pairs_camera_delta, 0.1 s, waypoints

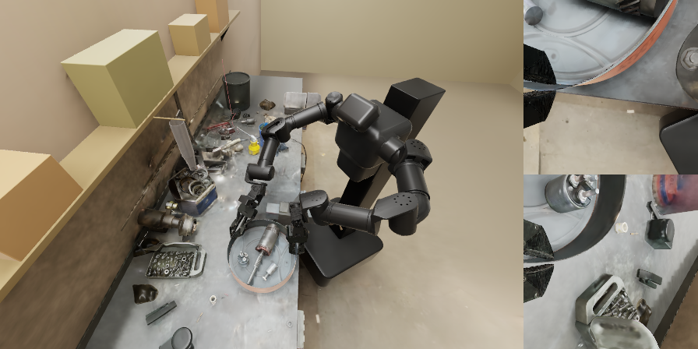R -135 295 1049, -49 87 -3, -82 -45 34, 7. L 156 355 994, 8 79 61, 100 -4 -8, 6. Camera 1060, 0 -68 -74

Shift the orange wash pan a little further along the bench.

R: position x=+0 y=-1 z=-4 rotation rx=-0.1 ry=+0.2 rz=+0.2 grip=-7 | L: position x=-1 y=-1 z=+0 rotation rx=-0.2 ry=-0.3 rz=+0.4 grip=-6
